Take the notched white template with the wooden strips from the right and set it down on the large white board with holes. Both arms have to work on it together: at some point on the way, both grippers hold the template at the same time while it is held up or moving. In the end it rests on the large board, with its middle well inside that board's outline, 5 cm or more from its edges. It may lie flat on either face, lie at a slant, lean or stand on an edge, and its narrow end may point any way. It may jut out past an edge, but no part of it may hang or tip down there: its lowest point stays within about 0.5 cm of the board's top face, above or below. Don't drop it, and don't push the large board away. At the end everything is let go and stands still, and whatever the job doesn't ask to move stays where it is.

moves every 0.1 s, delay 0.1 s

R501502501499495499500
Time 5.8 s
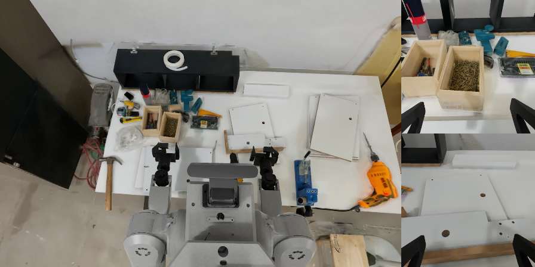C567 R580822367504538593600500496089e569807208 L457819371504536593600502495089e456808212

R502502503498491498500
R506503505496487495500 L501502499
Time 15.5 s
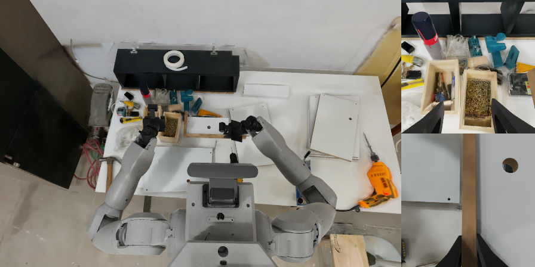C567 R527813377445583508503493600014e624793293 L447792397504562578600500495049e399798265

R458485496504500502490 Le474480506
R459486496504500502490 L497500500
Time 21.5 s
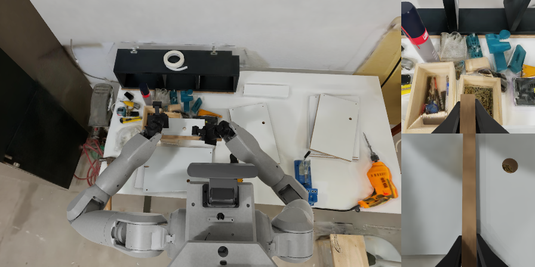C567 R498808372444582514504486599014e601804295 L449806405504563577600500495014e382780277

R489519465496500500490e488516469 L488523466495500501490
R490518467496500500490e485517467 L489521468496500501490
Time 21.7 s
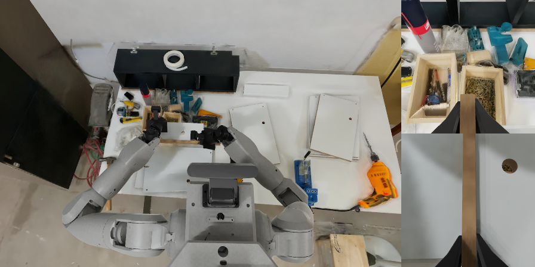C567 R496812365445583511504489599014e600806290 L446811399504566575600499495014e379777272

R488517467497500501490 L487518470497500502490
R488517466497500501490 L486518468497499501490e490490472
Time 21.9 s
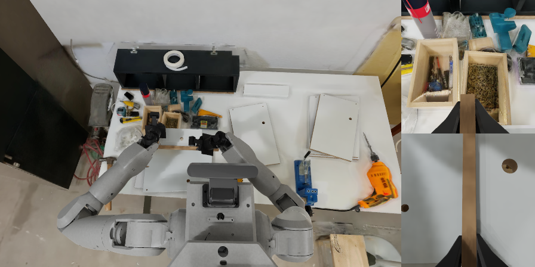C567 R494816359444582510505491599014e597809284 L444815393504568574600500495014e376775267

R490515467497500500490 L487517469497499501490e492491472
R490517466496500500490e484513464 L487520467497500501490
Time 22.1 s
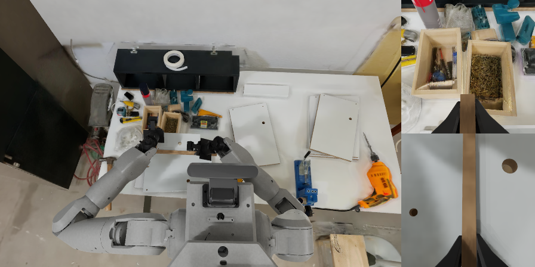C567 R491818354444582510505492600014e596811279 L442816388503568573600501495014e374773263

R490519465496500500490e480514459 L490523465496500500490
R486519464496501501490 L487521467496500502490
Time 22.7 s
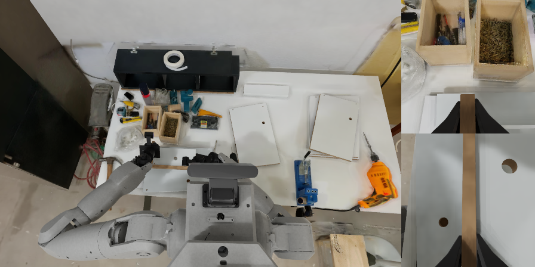C567 R486829338444583505504496600014e588815260 L436829371503572570600500495014e369765252

R493531477497500501490e478504456 L495531481
R494530480496500501490 L496529484
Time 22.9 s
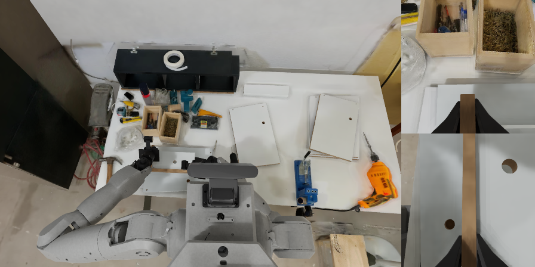C567 R484835334443582506505497600014e584816252 L435835368503572569600501494014e369765249

R498518486 L498516490
R499513492 L499512495499500500490
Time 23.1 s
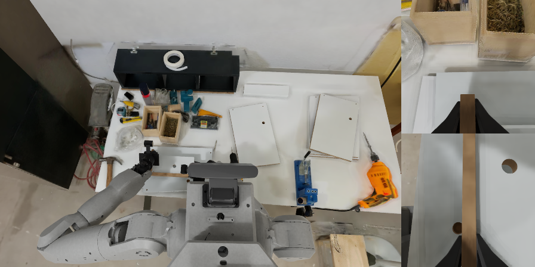C567 R484839331443582503505499600014e583816248 L434840365503573568600501495014e369765248

R499513495e485500480 L499512497
R499515494e481500477 L500513497
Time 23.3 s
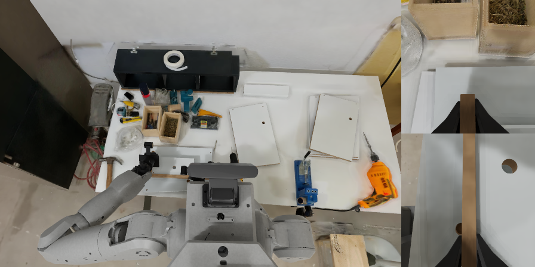C567 R484841332443582504504498600014e581816245 L434841365503573569600501495014e370766247

R497514492 L500513497e507509495
R498511492 L500510497e505508495
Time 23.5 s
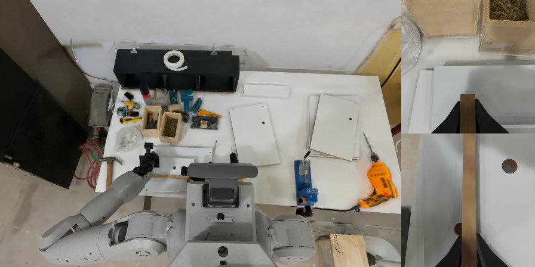C567 R483844330443582504505499600014e578816242 L434845364503573568600501494014e371767246

R500508496 L501507498
R500508495 L499506499
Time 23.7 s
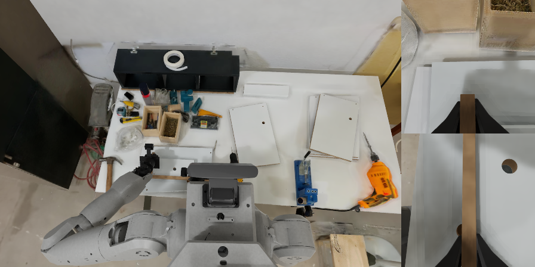C567 R484845330443582504505499600014e578816241 L434846364503573568600501494014e371768246

R499506495e504500499 L500504499e502503499
R500507495 L500505498
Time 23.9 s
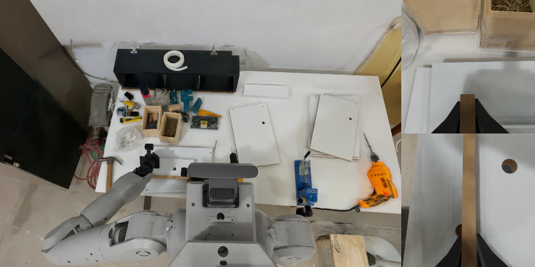C567 R484846330443582504505499600014e578816241 L434846364503573568600501494014e372769246

R501509495 L501507498
R501508495 L501507498
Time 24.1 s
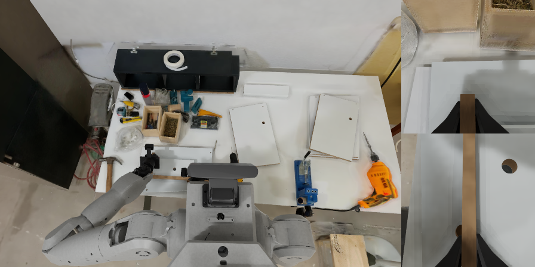C567 R483847330443582504505499600014e578816241 L434847364503573568600501494014e372769245

R500506495 L500503499
R500503495
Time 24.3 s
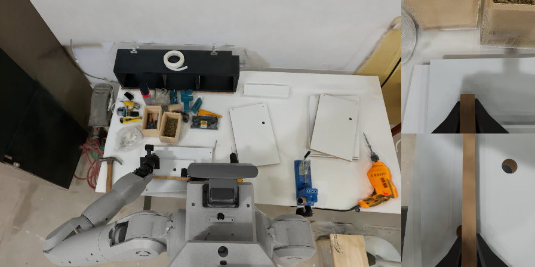C567 R484848330443582504505499600014e578816241 L434848364503573568600501494014e372770245

R500502496
R500502495
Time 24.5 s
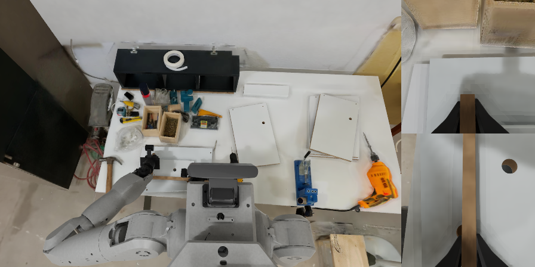C567 R484848330443582504505499600014e578816241 L434848364503573568600501494014e372770245

R500502496
R500502496
R500502497
R500501498
hold
R500501499500500499537 L500500500500500500537
R500500499500500499537 L500500500500500500537
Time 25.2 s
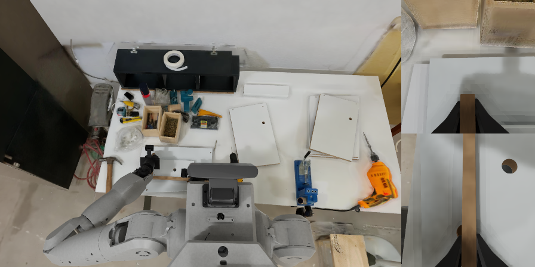C567 R483847330443582504505499600020e578816241 L434848364503573568600501494020e372770245

R500500499500500500530 L500500500500500500529
R502502501500501499509 L500500500500500501509
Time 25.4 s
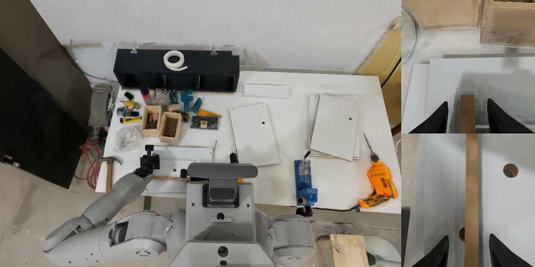C567 R483847329442582503504499600049e578816241 L434848364503573568600501494049e372770245

R502502501
R501502501
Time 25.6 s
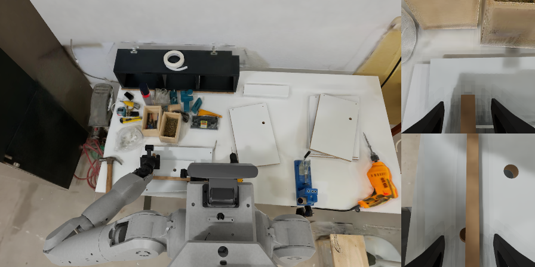C567 R483847329443582504505499600050e578816241 L434848364503573568600501495049e372770245

hold
R500494500 L501494499
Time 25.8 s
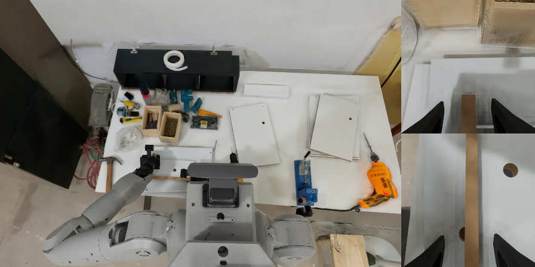C567 R483847329443582504505499600050e578816241 L434848364503573568600501495049e372770245

R501487500 L500487499
R503476500 L499477497
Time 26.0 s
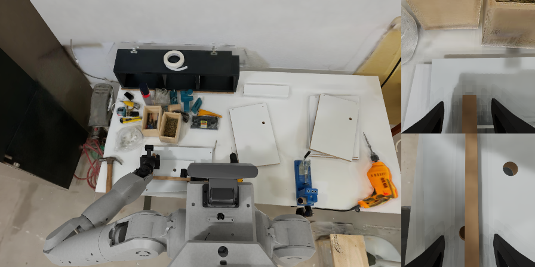C567 R483845329443582503505500600050e578816241 L434847364502573568600501495049e372769245

R502481502e508500509 L499483497e493489499
R504479503 L499481495
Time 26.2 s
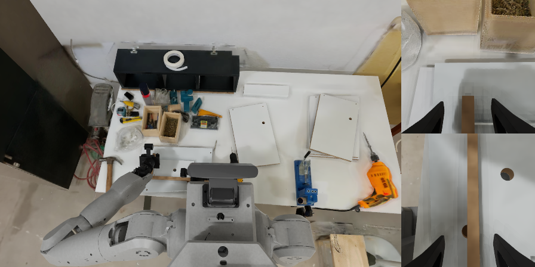C567 R483840329442582504505499600050e579816242 L434841364503572569600501495049e371767245

R509474502 L500476489
R513469500e509499507 L499474482
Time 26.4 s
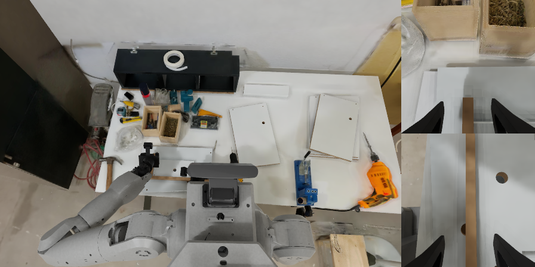C567 R485836329443582503505500600050e581816244 L434837362502573568600501496049e368763245

R511473502e507499506 L499476485
R508481502 L500484487
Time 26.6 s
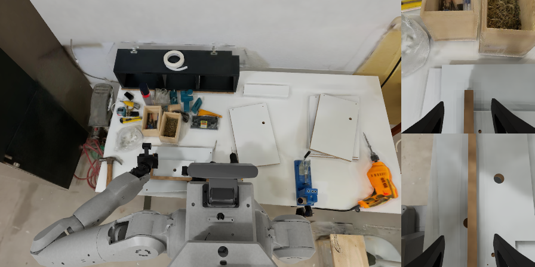C567 R486829328442582504505499600050e582816245 L434831360502572569600502495049e365758245

R505490501 L500494492
R503498501 L500500495
